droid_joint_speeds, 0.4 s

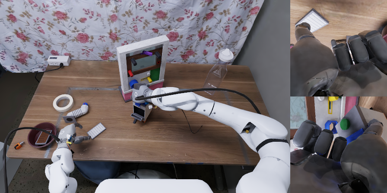R joints 6 -44 -74 -115 -68 18 42, 562 9 179, 58 -30 -76, -47 -88 -1, 70, tips -49 -129 235, -47 -216 236, -13 -144 135, 8 -147 132, 29 -154 129. L joints 92 7 -11 -133 61 23 -25, 405 322 63, 25 -25 -94, 69 72 -1, 63, tips -67 130 226, -68 206 226, -25 147 126, -5 153 128, 13 161 121. Camera -9 17 968, 59 -1 -81, 1 -100 2

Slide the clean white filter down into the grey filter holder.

[0.00, 0.00, 0.00, 0.00, 0.00, 0.00, 0.00, 0.71, 0.000, 0.000, 0.000, 0.000, 0.000, 0.000, 0.000, 0.000, 0.000, 0.000, 0.000, 0.000, 0.000, 0.000, 0.000, 0.00, 0.04, 0.01, 0.02, -0.03, -0.07, 0.00, 0.32, 0.000, 0.000, 0.000, 0.000, 0.000, 0.000, 0.000, 0.000, 0.000, 0.000, 0.000, 0.000, 0.000, 0.000, 0.000]
